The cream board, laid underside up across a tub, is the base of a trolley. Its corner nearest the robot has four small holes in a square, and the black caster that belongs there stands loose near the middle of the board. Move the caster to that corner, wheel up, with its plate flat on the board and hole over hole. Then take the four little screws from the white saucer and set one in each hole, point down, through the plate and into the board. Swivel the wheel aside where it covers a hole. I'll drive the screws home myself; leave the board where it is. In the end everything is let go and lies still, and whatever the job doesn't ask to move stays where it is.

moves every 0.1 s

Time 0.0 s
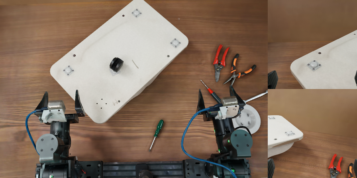C572 R566673308492501600599488508094 L443671305492505600600502508093

R506504497495504500495 L503502498498504500500
R513508495491508501495 L507503497496507500500
R526508489487516502492 L516502493493516500500
R536501485486522503492 L525498490492523500500
R547501481482529505492 L535495487490532501500
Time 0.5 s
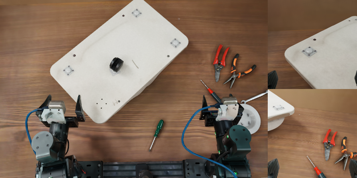C572 R573684304506527596599489497082 L445677302503520598600499498093

R553506479479533508492 L544497485488540503500
R554512478476534511492 L548498483488544505500
R553515477476533513492 L549496483492545506500
R549515478477531515492 L544492484497542508500
R546515480479528517495 L537491486499537509500
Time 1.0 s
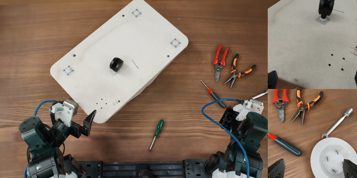C572 R596696293539566565589492455068 L460683295545545577588492454093

R538513485483524518500 L528490490502531509500
R533511488486520517500 L523490493504526508500
R521511493489514515500 L516491496505519507500
R514511496491509513500 L512491497505515505500
R506508500495505510500 L507490499505509503500
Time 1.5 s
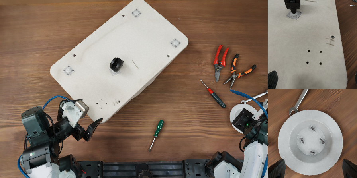C572 R606707285534588535577496436067 L466684292558552562575496433093

R504504503498503506500 L505490501505506502500
R503497505501501503500 L505490501504505501500
R504493507 L504490501504504500500
R505491508503501500500 L503490502504503500500
R505491508503501500500 L503493501502502499500
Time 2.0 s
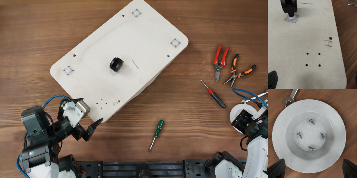C572 R606709284530590530576497435067 L467683292560551562572499431093

R505491508503501500500 L502495500
R505490508503501499500 L502497500
R504492506
R502496503
R500498501
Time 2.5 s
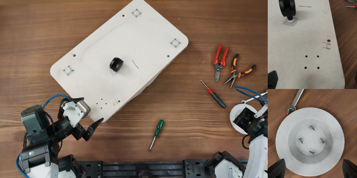C572 R607707286531589532575498434067 L468682292561550561571499430093

R500500501
hold
R500502503499495503495 L502501509500501501495
R501505507497491505495 L504501517500502502495
R501510513492482509492 L508503534499503504492
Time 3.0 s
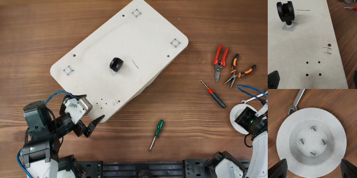C572 R608708287526592531577500437062 L470681296564549559568502426088

R501515517489474511492 L510505547498503506492
R501516519487469511492 L512508557497503508492
R499516519487467510492 L511511560497502509492
R498515515489470508492 L509510556499502509492
R497515511490474507492 L507506551501502509492
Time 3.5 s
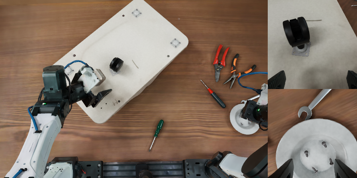C572 R610714294503598518593504463047 L477684318565556551559503420072

R493514504492481506492 L507506540501502506492
R492514500494487505492 L508508533502503503492
R492510498497491504492 L506510520501503501492
R493506499498493502492 L505510512500504499494
R494503500499495502492 L503505506501503499500
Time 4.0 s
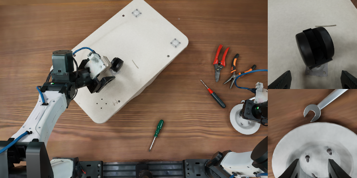C572 R609718294497599512596506472032 L480688328567558547556503417059

R495502500499495501492 L503501504502502499500
R494502500499496501492 L501498502
R494503499499496501492
R495503499499497501492
R496503498499498501492
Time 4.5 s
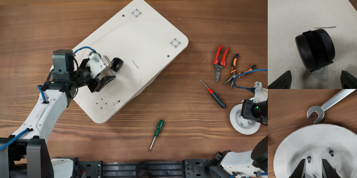C572 R608718295496599511597506475017 L480688329568557547555503417059

R497502498499499501495
R497501498
R498501498
R499501499
R499501499
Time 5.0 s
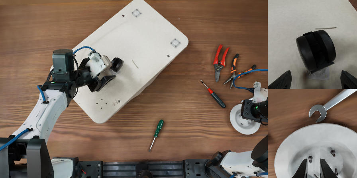C572 R608718295496599511597507476014 L480687329568556547555504416059

R499501499
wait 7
R497502497499500501500 L501504501500502499500
R496504495497500503500 L502507503500503497500
R495506494496500503500 L504508503500504495500
R496506495497500503500 L505507501500505494500
R499503498 L505506499499505494500
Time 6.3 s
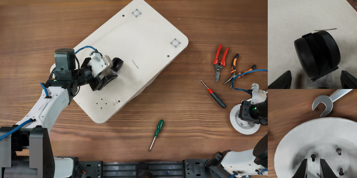C572 R606720293492599507596509475014 L482690331572553544551503414059

L504507499498504495500
L502506499499502496500
L500505499499501497500
L499505498
L498507497496500499500
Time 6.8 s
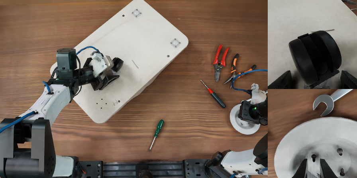C572 R606720293492599507596509475014 L484692331576550542548501412059

L498506497497500499500
L498504497
L497504498
L497504498
L497504498
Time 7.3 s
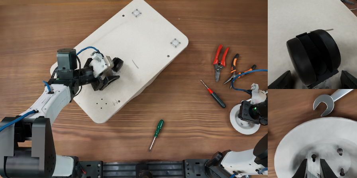C572 R606720293492599507597510476014 L484692331576550541547500412059

L497503498
L497503498
L497503498
L498503499
L499503499
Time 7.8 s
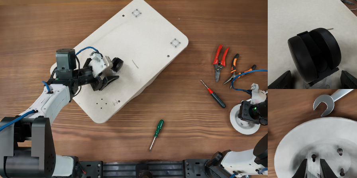C572 R606720293492599507597510476014 L483692331576550541548499412059

L499503499
L499503499
L499503499
L499503499
L499503499
L499503499
L499502499
L499503499
L499502499
L499502499
L499502499
L499502500
L499502500
L499502500
hold
R500501500 L500502499499499501495
R501502499 L500502499499499500495
R500504499499500500500 L500501499500500500492
R499504498498500501500 L501501499499500500492
R499504498 L501502498499500500492
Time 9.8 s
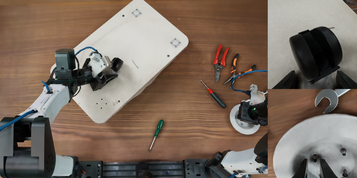C572 R605722292490599505596511476014 L483692331576550541548499412047

R500504499498500501500 L502501499500500500492
R501502500 L502501499499500500492
L502501498499500500492
R502500502 L503501498499500500492
R502500502 L503501498499501500492
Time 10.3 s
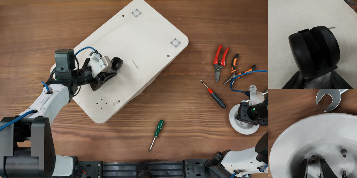C572 R605722291490599504596511476014 L483692331576550542548499412034

R503500502 L503501498499501500492
R503500501 L503501499500501500495
R503500501 L503501499500501500495
R502500502 L503501498499501500506
R502500502 L503501498
R502500502 L503501498
R503500501500500499495 L504496498501501500500
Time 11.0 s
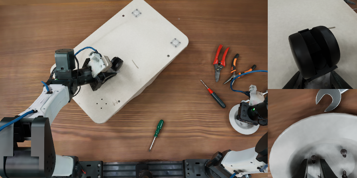C572 R605722291490599504596511476013 L483692331576550542548499412033

R503500501500500499495 L505492498
R502500501500500499495 L505485498504501500500
R502500502500500499495 L505478498507501500500
R502500501500500499495 L500477490508498500500
R502500501 L497476483509496499500
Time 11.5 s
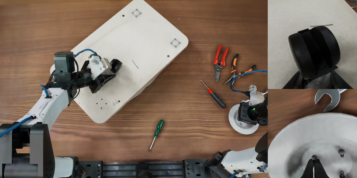C572 R605722291490599504596511476002 L481692328574552544551500414033

L494476472509494498500
L490476467510492497500
R501499501500500500506 L489476462510490497500
L489476462510490497500
L490477465510490497500
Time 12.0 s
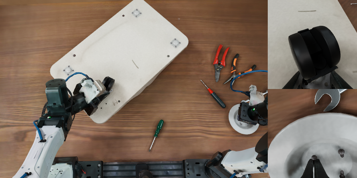C572 R605722291490599504596511476002 L476691310566550557563505423033

R502500501 L490479467509491497500
R502500501 L493483475507494497500
L496484483506496497500
L499487491504499498500
L501490496503500498500
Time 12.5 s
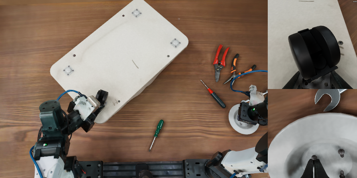C572 R605722291490599504596511476002 L472691299559550563571505430033

L503491500502501498500
L504493501501502497500
L504489502503502497500
L505488502503503498500
L505488502504503498500
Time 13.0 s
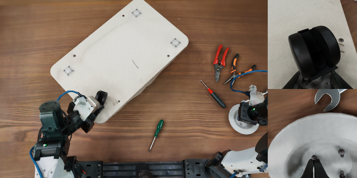C572 R605722291490599504596511476002 L472692299559551563572502431033

L505487502504503498500
L505487502504503498500
L505487502504503498500
L505488502504503498500
L504488502504503498500
L504489503504502499500
L503489503504502499500
L501490504504501500500
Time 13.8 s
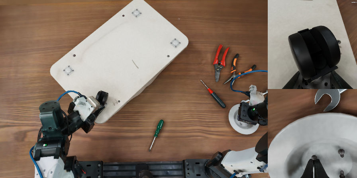C572 R605722291490599504596511476002 L472691299561549562571502430033

L501491504503501500500
L500494503
L500497501
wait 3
R501495503502500499500 L499503500
R502491505503500497500 L499504500498499500500
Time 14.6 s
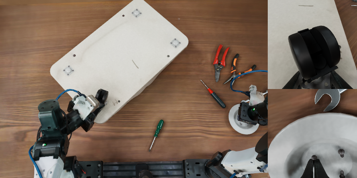C572 R605722291490599504596511476002 L472689299561548563571503429033

R505486508506500496500 L499505499
R508480510508500494500 L499506498497500501500
R502475513508502493500 L499507498496500501500
R496473515508504493500 L499508498496500500500
R477471519505509494500 L499507498497499500500
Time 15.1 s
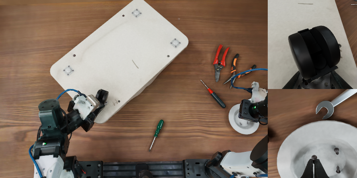C572 R605717295495599510597507476002 L472690299561549562570502429033

R461469520502515496500 L500506498497500500500
R445467524501522498500 L500506498497500501500
R439465527501529498500 L499506498
R436465532501533497500 L499505499
R435465535502537497500 L499504499
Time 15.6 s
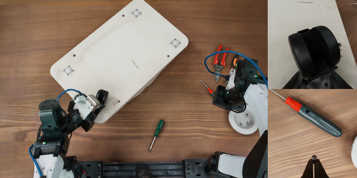C572 R578707304497600507592506460002 L473690299561549562570501429033

R434468534502538497500 L499504499
R432473533501539498500 L499503499
R431477531500539499500 L498502500
R431477531501539499500
R430476532501538499500
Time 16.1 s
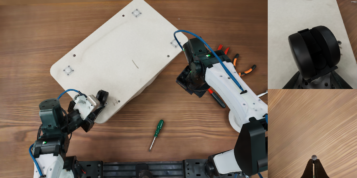C572 R546698316500600504572503431002 L472691299561551561570500429033

R429475532502537499500
R431477531502536500500
R434477530502534500500
R443480526502530500500
R449482523503527500500
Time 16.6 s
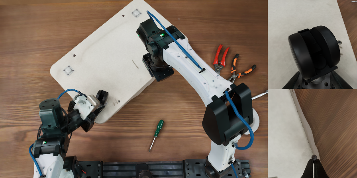C572 R518691327501600501544501410002 L472691299561551561570501429033

R461485517503522500500
R468487515503518500500
R480495510502513499500
R488503507500509498500
R496507502499506497500
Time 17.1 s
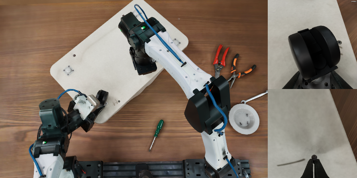C572 R507691331501600499528499404002 L472691299561551561570501429033

R498506501500503497500
R498503500501502497500
R498501500501501497500
hold
R498498501
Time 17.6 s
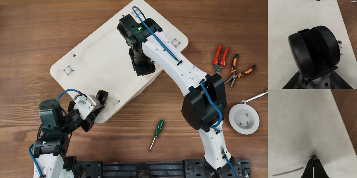C572 R507694331503600497526497404002 L472691299561551561570501429033

R499497501
R499497501
R499497501
R499497501
R499497501
R500497501
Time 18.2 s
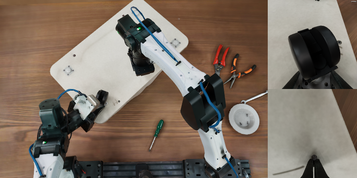C572 R507694331504600498526497403002 L472691299561551561570501429033

R500498501
hold
hold
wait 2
R500499500500500501515 L500501500
R500499500500500501515 L500502500
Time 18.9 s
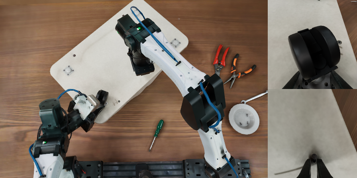C572 R507693332505600499525498403011 L472691299561551561570501429033

R500499499500500501508
hold
hold
hold
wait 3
L500502499
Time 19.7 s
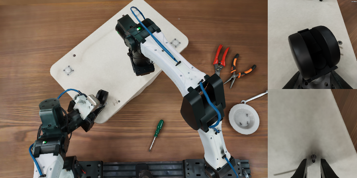C572 R507694332505600499525497403016 L472691299561551561570501429033

L500502498
R500498499 L500502498
R500497500 L500502499
R500497500 L500502499
R500497500 L500502498
R500498501 L500502498
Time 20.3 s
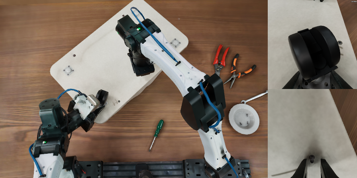C572 R507694331505600498525497403016 L472691299561551561570501429033

R500498501 L500502499
R500498501 L500503499
hold
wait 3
R501494502 L500499500
R502489503503501501500
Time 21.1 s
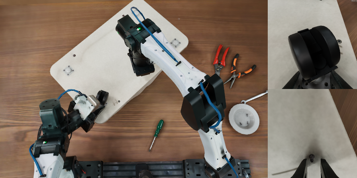C572 R507693331504600498525497403016 L472692299561551561570501429033

R501483504505500503500
R500477504506500503500
R500482501504496501500
R499490501503492500500
R500496502502482497500
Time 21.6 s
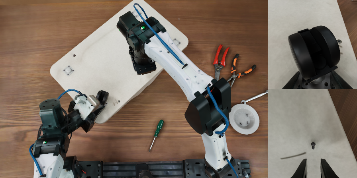C572 R507687331501600503529502404016 L472692299561551561570501429033

R502497503502474494500
R502497504504464492500
R502499506506458490500
R502501505507453489500
R503501505508451488500
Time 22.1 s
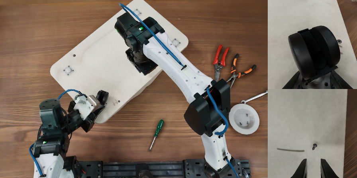C572 R508686332506599509566503425016 L472692299561551561570501429033

R504502504508450488500
R506501502509450488500
R506501502510449489500
R506500501510449489500
R507500501510449490500
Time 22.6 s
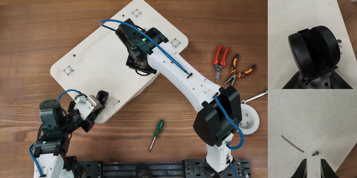C572 R509686333503597526597504475016 L472692299561551561570500429033

R507501501511450490500
R507503501511450491500
R507503501511450492500
R506504499510450494500
R506504499509450496500
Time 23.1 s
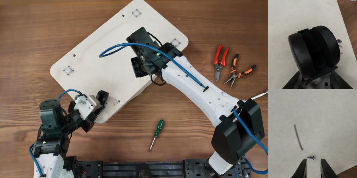C572 R510685333487590541594498534016 L472692299561551561570500429033

R504505499509449498500
R501505497508448499500
R499506495507448501500
R497505495507447504500
R496505495507447506500
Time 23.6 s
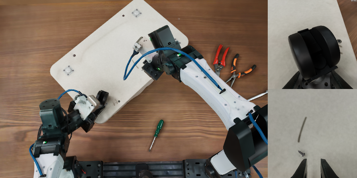C572 R513686334463586535559493580016 L472692299561551561570500429033

R494504494507446508500
R493504493506447510500
R492506493504448511500
R489505498503452512500
R489502502504457513500
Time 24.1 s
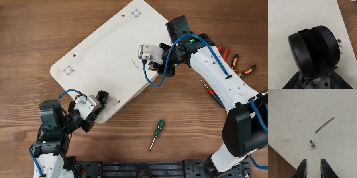C572 R515686331442581508506495600016 L472692299561551561570500429033

R488503503503464514500
R488506504502471514500
R488511503499480512500
R488514502497487511500
R490512503497493508500
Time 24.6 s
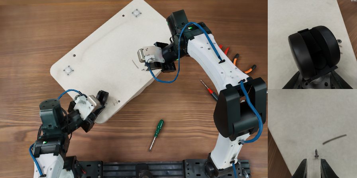C572 R512688331434574490478493597016 L472692299561551561570500429033

R493508503497496506500
R495506504497498504500
R496506504497499504500
R497507504497499503500
R497507504497500503500
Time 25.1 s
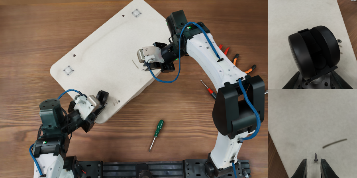C572 R511689331432572488476493597016 L472692299561551561570500429033

R498507503497500502500
R499503502
R499500502
hold
hold
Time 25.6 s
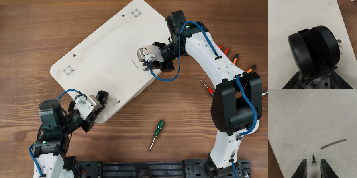C572 R510689332431571487476494597016 L472692299561551561570500429033

hold
hold
R498504500499500501500 L500500499500500500532
R496506501498500503500 L500500499500500500532
R496507500497500503500 L500501499500500500516
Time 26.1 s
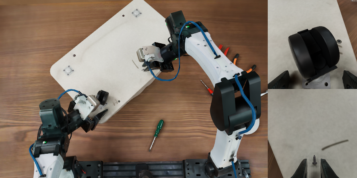C572 R510691331430570485476496597016 L472692299561551561570500429064

R497507500497500502500
R498505500
R499505501
R499504501499500500500
R499506500
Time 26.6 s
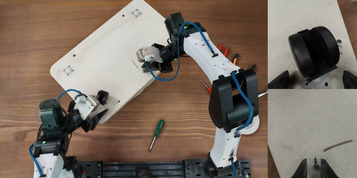C572 R509693331429569483476499597016 L472692299561551561570500429064

R500505501
R500502500
R500502500
R500502500
R500502500
R500502500
R500502500
R500502500
R500502500
R500502500
R500502500
R500502500
R500502499
R500502499
R500502499
R501502499
R501502499
R500502499
R500502499
R501502499
R501502499
R501502499
R501502499
R500502499
R500502499
R500502499500500499495 L500496501502500500500
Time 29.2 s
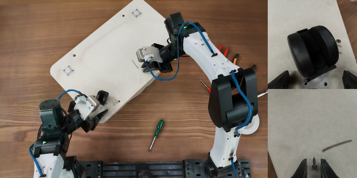C572 R509693331429568484476498597015 L472692299561551560570500429064

R501502499500500499495 L500493501504500501500
R501502499500500499494 L499488501507499501500
R501502500500500499495 L498484501509499502500
R501502500500500499495 L495478499510497503500
R502502500500500499495 L493475498510496504500
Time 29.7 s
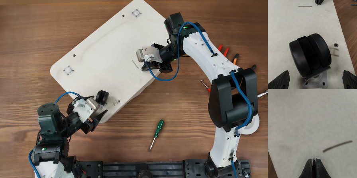C572 R509693331429568483476498597005 L472688297560546565571507430064

R501501500 L489467500506490505500
L486460502501486506500
L479445506495477506495
R501502500500500499506 L474433508491470507495
R501501500 L468429509489464506492
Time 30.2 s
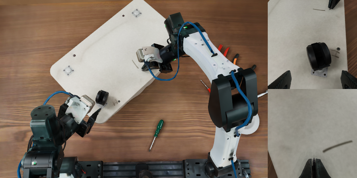C572 R509693331429568483476498597005 L467673295542557570583507445058

R501501500 L462433510487461505492
R501501500 L453446509486459502492
L447454508486459501492
L440468505487460499492
L435477504487462498492
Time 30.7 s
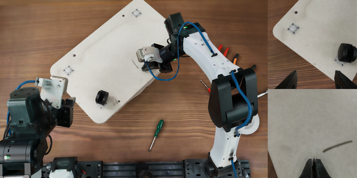C572 R509693331429568483476498597005 L449658296508577564600498490043

L435488501487465496492
L438494501488468494492
L447502500490472494492
L456506500492476493492
L467507501494481494492
